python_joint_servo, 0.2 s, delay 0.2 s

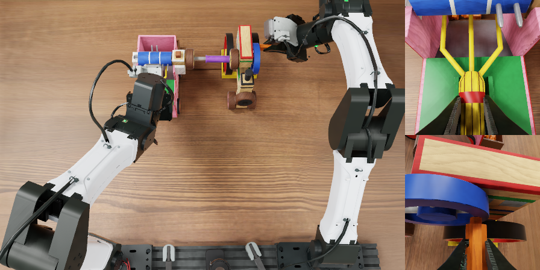R joints -1 137 126 -67 -47 -93, 509 -147 146, 16 72 -68, 97 0 24, 15. L joints -22 90 49 -5 -14 -14, 395 143 118, 71 -1 -70, -2 -100 0, 19. Camera 20 23 905, 32 0 -95, -2 -100 -1
right.servo_j([-0.022, 2.400, 2.196, -1.167, -0.819, -1.630])
right.gripper.move(0.015)
left.servo_j([-0.377, 1.575, 0.853, -0.093, -0.242, -0.243])
left.gripper.move(0.019)

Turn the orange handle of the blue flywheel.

right.servo_j([-0.021, 2.364, 2.183, -1.168, -0.812, -1.630])
right.gripper.move(0.000)
left.gripper.move(0.000)
